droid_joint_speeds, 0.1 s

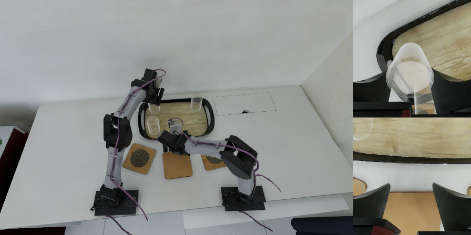R joints 59 112 72 -26 29 47, 266 20 41, 60 6 -80, 11 -99 1, 86. L joints -18 134 125 -54 0 0, 505 143 113, 43 -14 -89, -32 -95 0, 66. Camera -105 34 962, 51 -3 -86, -3 -100 1

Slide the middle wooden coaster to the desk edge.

[0.00, 0.00, 0.00, 0.01, 0.00, 0.00, 0.00, 0.00, -0.07, -0.13, 0.12, -0.01, 0.01, 0.42]
